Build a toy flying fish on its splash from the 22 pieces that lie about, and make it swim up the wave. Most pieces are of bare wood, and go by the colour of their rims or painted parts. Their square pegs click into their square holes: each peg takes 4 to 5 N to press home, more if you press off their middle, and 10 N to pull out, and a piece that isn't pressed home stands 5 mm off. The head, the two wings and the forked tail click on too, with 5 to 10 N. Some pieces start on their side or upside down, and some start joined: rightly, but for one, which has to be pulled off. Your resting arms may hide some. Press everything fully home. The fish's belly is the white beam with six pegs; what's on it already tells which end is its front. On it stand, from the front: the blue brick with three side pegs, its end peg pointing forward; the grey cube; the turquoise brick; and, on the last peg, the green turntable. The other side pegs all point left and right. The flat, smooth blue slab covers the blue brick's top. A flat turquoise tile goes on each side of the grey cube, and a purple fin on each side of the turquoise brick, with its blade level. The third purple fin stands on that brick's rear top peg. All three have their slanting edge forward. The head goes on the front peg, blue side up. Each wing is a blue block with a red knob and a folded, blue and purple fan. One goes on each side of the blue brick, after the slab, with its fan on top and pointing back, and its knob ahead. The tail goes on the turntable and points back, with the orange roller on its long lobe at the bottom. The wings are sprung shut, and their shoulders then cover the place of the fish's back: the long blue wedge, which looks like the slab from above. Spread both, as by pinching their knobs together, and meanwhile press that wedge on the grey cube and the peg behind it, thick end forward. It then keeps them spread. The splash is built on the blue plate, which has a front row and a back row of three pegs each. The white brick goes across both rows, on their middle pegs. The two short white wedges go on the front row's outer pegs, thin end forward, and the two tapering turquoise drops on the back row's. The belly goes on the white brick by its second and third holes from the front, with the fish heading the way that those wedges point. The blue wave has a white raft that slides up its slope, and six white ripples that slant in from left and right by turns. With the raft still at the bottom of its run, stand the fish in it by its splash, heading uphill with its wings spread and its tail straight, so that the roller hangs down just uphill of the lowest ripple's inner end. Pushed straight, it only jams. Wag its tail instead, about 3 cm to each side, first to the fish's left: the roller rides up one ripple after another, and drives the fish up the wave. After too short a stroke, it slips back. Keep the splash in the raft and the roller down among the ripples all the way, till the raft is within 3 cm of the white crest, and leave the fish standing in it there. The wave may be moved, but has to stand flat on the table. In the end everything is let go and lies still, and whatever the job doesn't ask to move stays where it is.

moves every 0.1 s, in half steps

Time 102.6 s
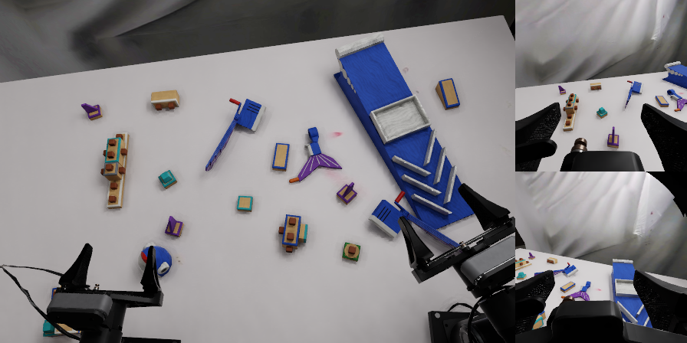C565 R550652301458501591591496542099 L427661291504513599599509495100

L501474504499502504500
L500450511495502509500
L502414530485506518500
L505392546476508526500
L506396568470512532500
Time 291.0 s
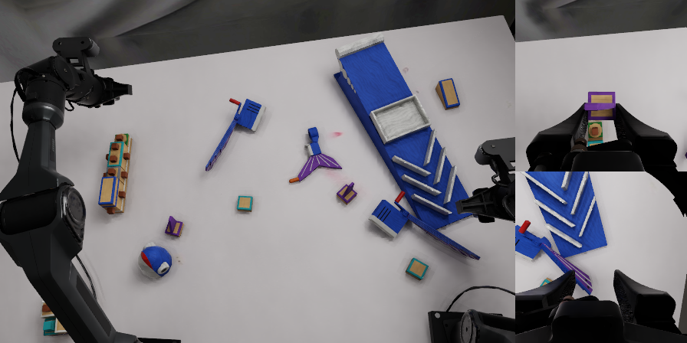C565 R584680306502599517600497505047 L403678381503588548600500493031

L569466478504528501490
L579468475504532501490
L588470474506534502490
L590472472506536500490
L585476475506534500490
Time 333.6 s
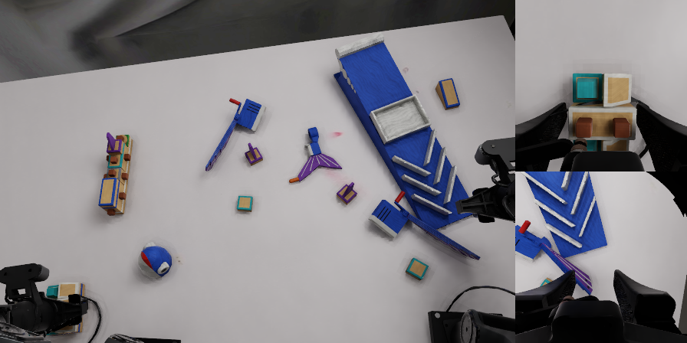C565 R584680306502599517600497505048 L380708274497596526599500510084

L500500500499500497460
L500500500499500497460
L498500499500500500460
L498498499500500500460
L498498499500500500460
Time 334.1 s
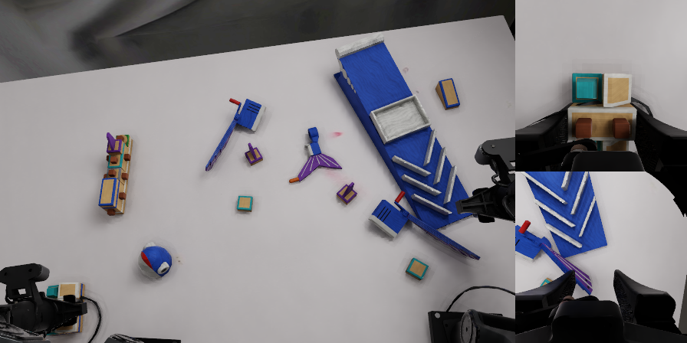C565 R584680306502599517600497505048 L380708274497597526599500511063

L498498499500500500460
L496482501
L494466500501500503490
L494454500
L489446500
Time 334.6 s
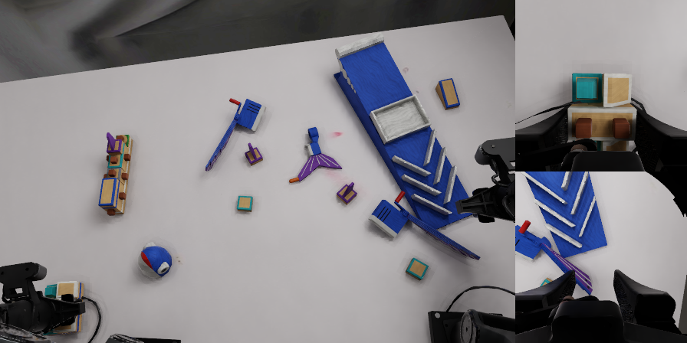C565 R584680306502599517600497505048 L381705274498597526599499511063

L502444513501508504490
L517446525501518504490
L535448540501528504490
L545448548501532504490
L543450547501530504490
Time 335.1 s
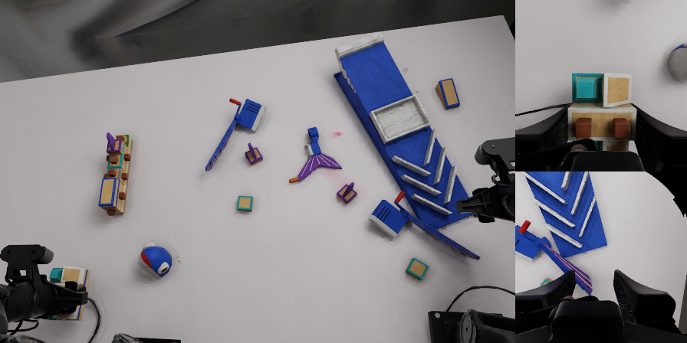C565 R584680306502599517600497505048 L387696280502597526600499494063

L545454548502530505490
L549458549502532505490
L549462547503530503490
L554466546503530503490
L557468548503532503490
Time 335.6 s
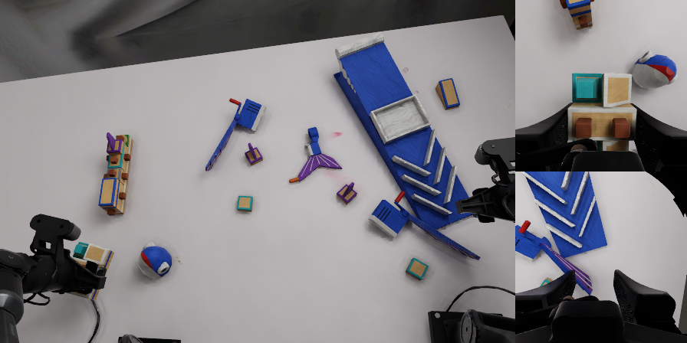C565 R584680306502599517600497505048 L398691289508596525596499474063

L557470548502530505490
L560474547504530506490
L564476546505530504490
L567478545505530504490
L567480545505530504490
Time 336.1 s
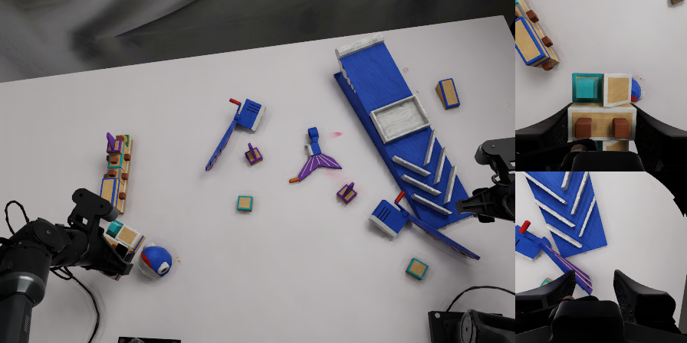C565 R584680306502599517600497505048 L415688298514596523586499449063

L570484544503530503490
L572488542503530503490
L548488532504520501490
L548488532506518502490
L558488535506522502490
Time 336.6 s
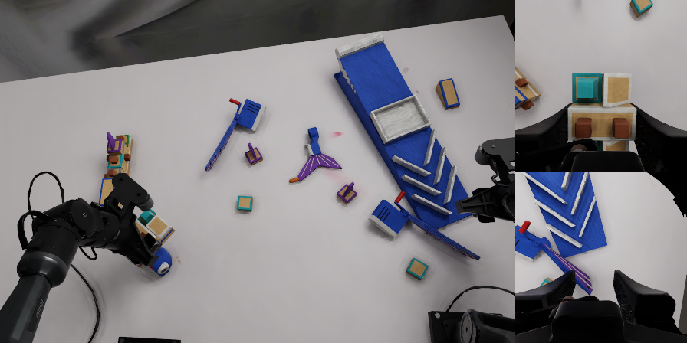C565 R584680306502599517600497505048 L429687303519597518575498433063

L573488540506526502490
L554488534506520502490
L556488533508518503490
L565490531508522503490
L577490534508526501490
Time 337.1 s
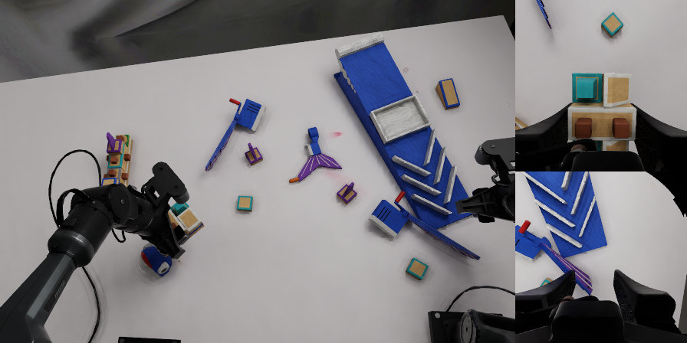C565 R584680306502599517600497505048 L443688308521597514561498421063

L558490529506520500490
L559490525506520500490
L570490525506520500490
L582492525507524498490
L562492522507518498490
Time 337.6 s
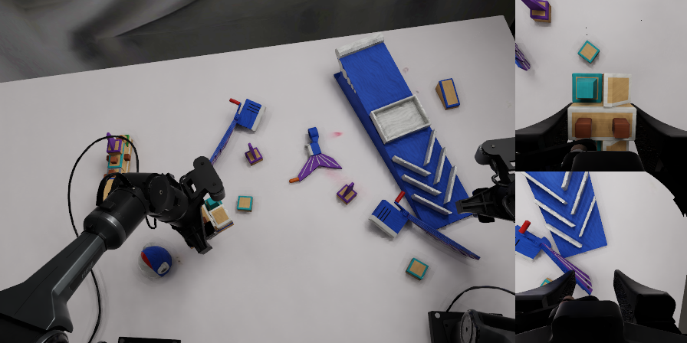C565 R584680306502599517600497505048 L456688310523597511548498412063

L563494520507520498490
L572494517507522498490
L587496518507526498490
L568494518507518498490
L567496513508518496490
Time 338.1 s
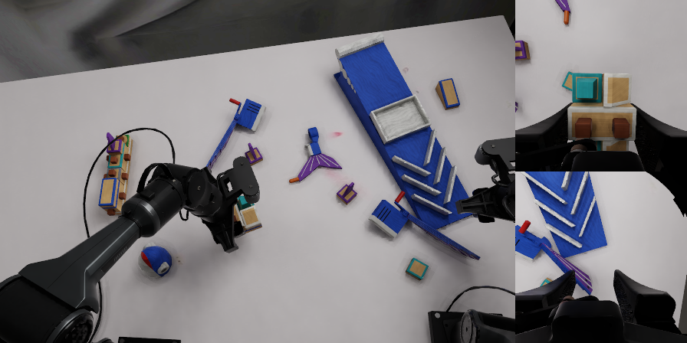C565 R584680306502599517600497505048 L471690311524597506532498405063

L575500509508520496490
L587502507506526496490
L569498509506520496490
L568500507506520496490
L573504502506522496490
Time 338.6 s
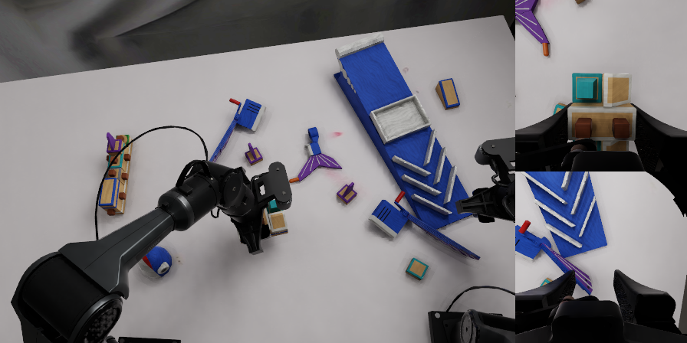C565 R584680306502599517600497505048 L485694310524597502517498402063

L585510498506526496490
L568504500506520496490
L561506500506518496490
L557506501506516496490
L557508501506516494490
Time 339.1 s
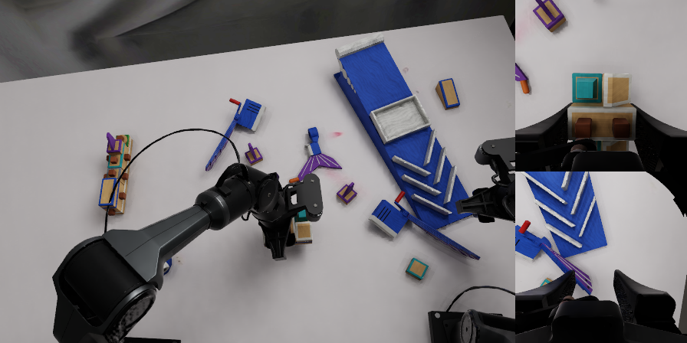C565 R584680306502599517600497505048 L497699307524597498503497400063

L551506501506514494490
L544502503506510494490
L536496506506508494490
L532494507506506494490
L525494509506506496490
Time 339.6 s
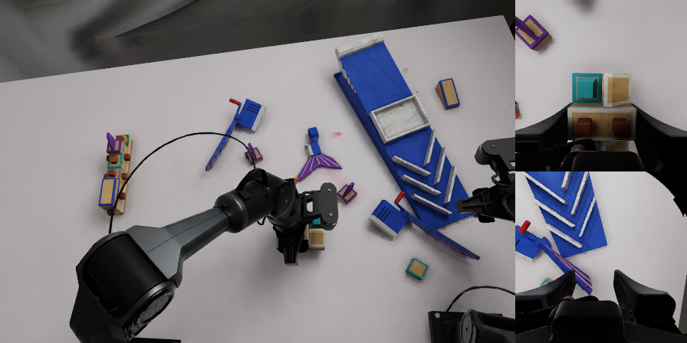C565 R584680306502599517600497505048 L503703305524597497496497400063

L519498511506504496490
L517500512506502496490
L517500512506502494490
L517496512506502494490
L513492511506502494490
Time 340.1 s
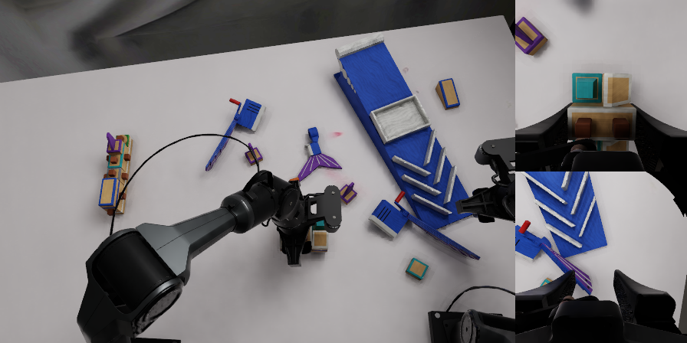C565 R584680306502599517600497505048 L504705305524597497494498400063

L511488510504502495490
L509488510504500495490
L509486510504500495490
L509486510506500496490
L509486510506500496490
L509486510506500496490
L507486509
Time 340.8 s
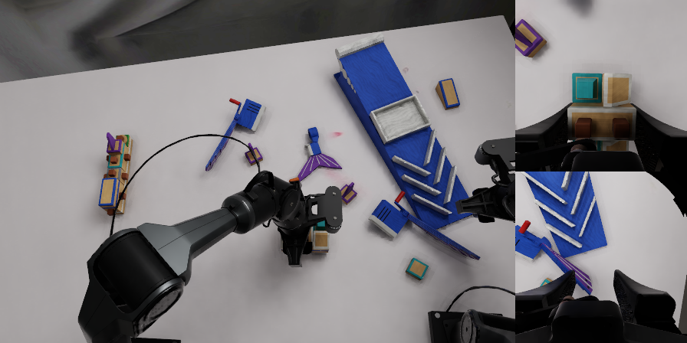C565 R584680306502599517600497505048 L505706305525597497494498400063

L507486511
L506486508
L506486508
L506488508
L506488508
L506492508
L506498508
L506502508
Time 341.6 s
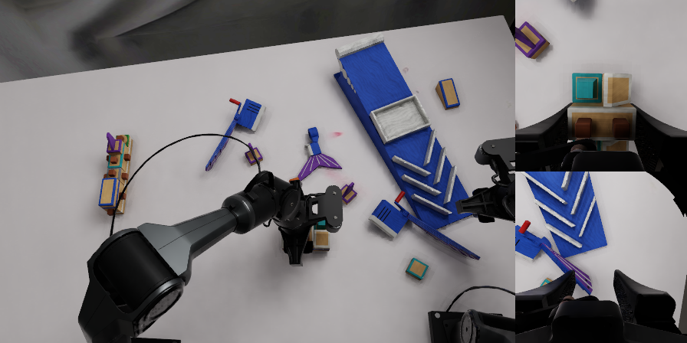C565 R584680306502599517600497505048 L505706306525597498494499400063

L506508508
L504510506
L504510506
L504506506
L504504506
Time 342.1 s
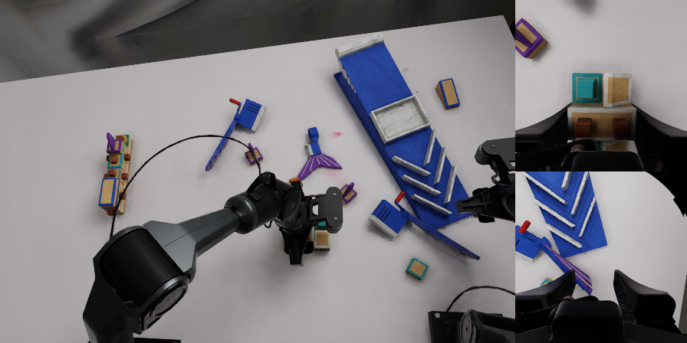C565 R584680306502599517600497505048 L505708306526597498494500400063

L502502505
L502502505
L501502504
L501502504
L501500504
L501502504
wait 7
L501500503502500501517
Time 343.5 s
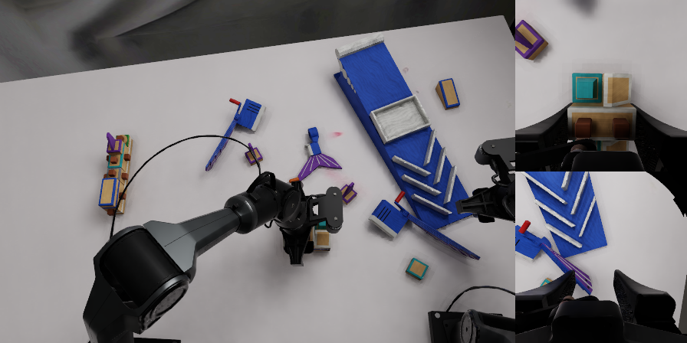C565 R584680306502599517600497505048 L506708306526597498494500400064

L501500503502500501517
L501500503502500501514
hold
L497498497
L497498497
L497498497
L491480495
L486462493
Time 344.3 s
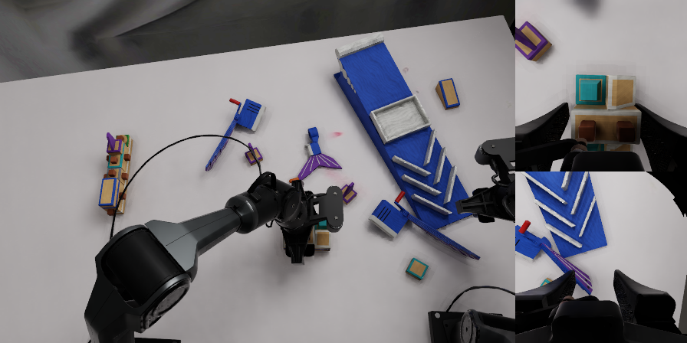C565 R584680306502599517600497505048 L506708307527596500494502400079

L479446493
L477434494
L478430496
L477430500
L462436512499492502500
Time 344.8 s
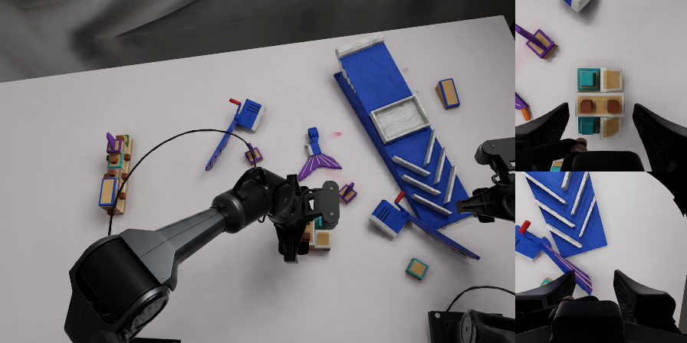C565 R584680306502599517600497505048 L504699306526596499492501400079

L446444521499484502500
L428452530499478502500
L419456533499476502500
L415460532499476504500
L436468520499482504500
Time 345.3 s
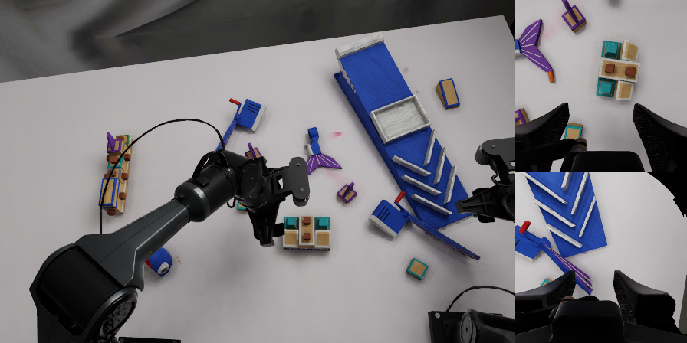C565 R584680306502599517600497505048 L491690313526596503505502400079

L436470520499480504474
L428470524499478502474
L419466527499474502487
L436472520499480502500
L436474520499478504500
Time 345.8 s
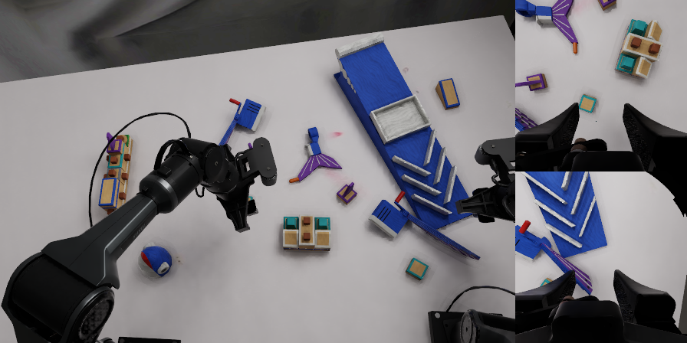C565 R584680306502599517600497505048 L478686319525596507521502402054

L428476524497474503500
L419476527497470501500
L435478522499478502500
L435480522499476502500
L428480524499472502500
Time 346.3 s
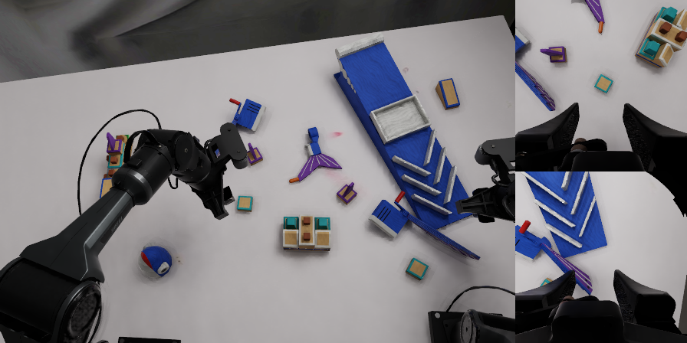C565 R584680306502599517600497505048 L466684324523597510536501407054

L422480528499468502500
L415480532499466502500
L416480534499464502500
L424482530502466501500
L422486530500466500500
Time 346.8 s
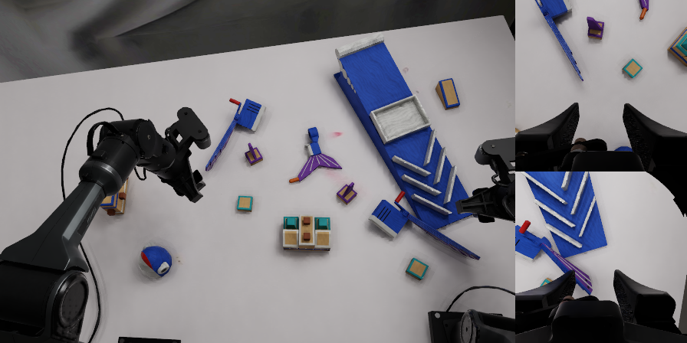C565 R584680306502599517600497505048 L449682332520597516558501419054

L418490528499464502500
L425490527499468502500
L421494525497466501500
L419496527497464501500
L424496522497466501500
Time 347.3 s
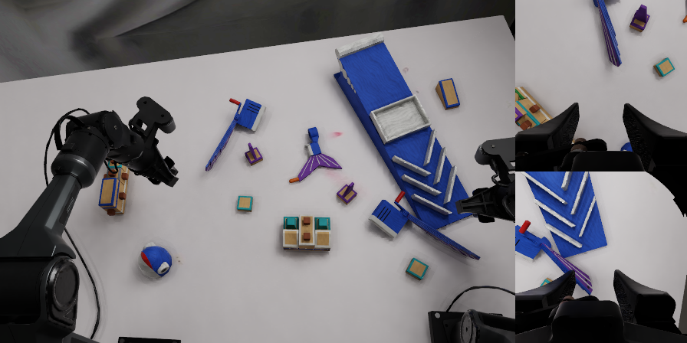C565 R584680306502599517600497505048 L433682338516597520576501435054

L422498522497464501500
L418500522500462500500
L428500519500468500500
L425504520500464500500
L420508523500460500500
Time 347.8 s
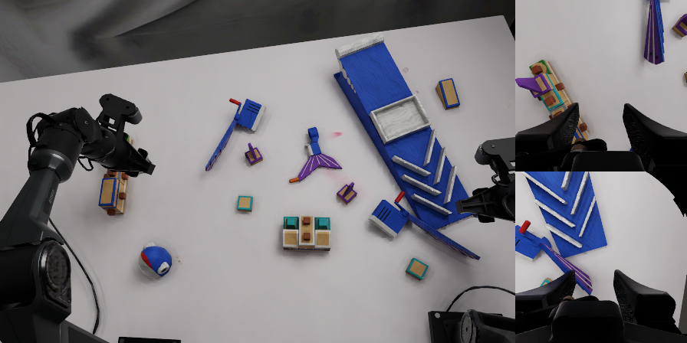C565 R584680306502599517600497505048 L419684342512597522589500455054

L436506520501468503500
L435512517501464503500
L435518517501462503500
L446516515502468501500
L454518511502470501500
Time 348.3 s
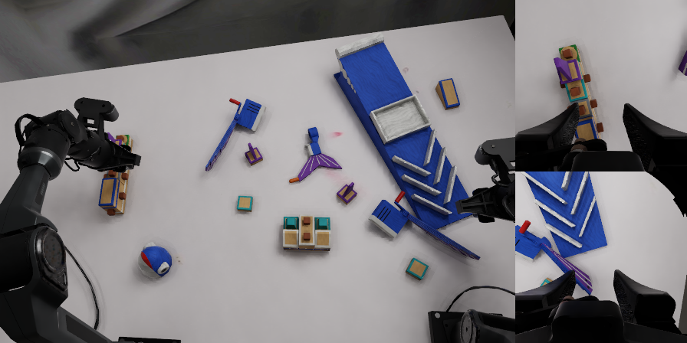C565 R584680306502599517600497505048 L408688345506597524597500475054

L461518509502472501500
L468518508502474501500
L471518505500478500500
L476516502499482502500
L481510500499488502500
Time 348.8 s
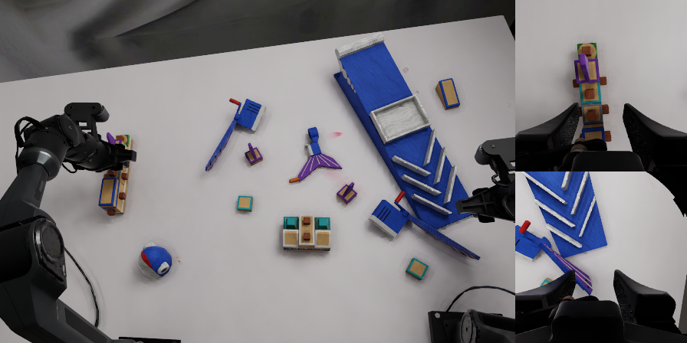C565 R584680306502599517600497505048 L403693347503596526600500491054

L485508499499490502500
L488510498499490502500
L486512497500488500500
L486514497500488500500
L486512497499488502500
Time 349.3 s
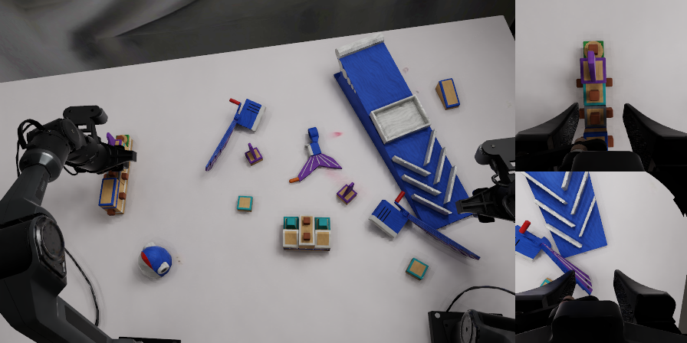C565 R584680306502599517600497505048 L402695347502596527600500496054

L489506496497492501500
L491502497
L492498497
L492496497
L492496497
L492496497
L494494498
L494494498
L494494498
L492494497
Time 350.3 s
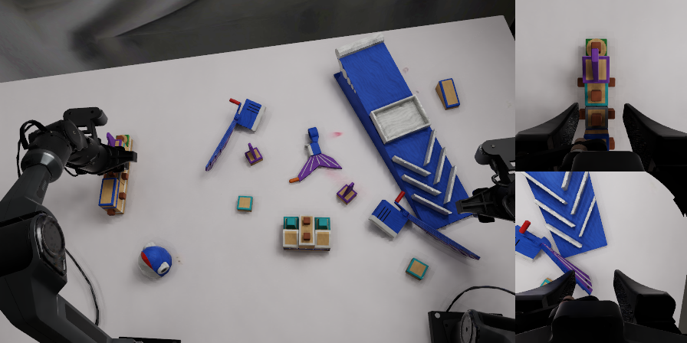C565 R584680306502599517600497505048 L401697347501597526600500499054

L492494497
L494494498
L494494498
L496496499
L496496499
L498496499
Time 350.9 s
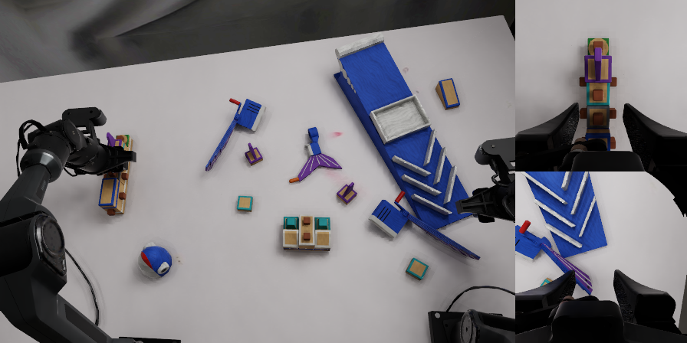C565 R584680306502599517600497505048 L400697347500597526600500500054

L498496499
L493506502499498502500
L488516504
L489526507
L492530510
L496522511
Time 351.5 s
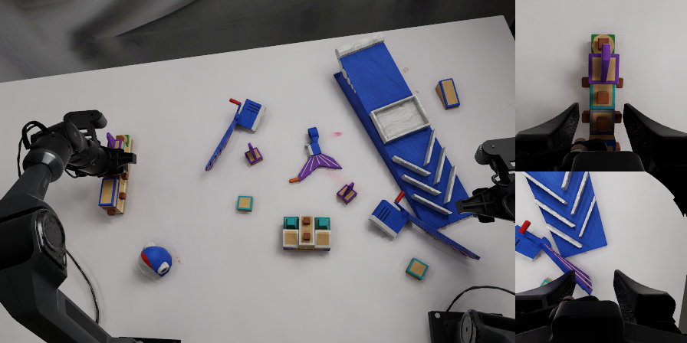C565 R584680306502599517600497505048 L399701347500597524600500501054

L499520510
L499518508
L499518508
L500514506
L500514506
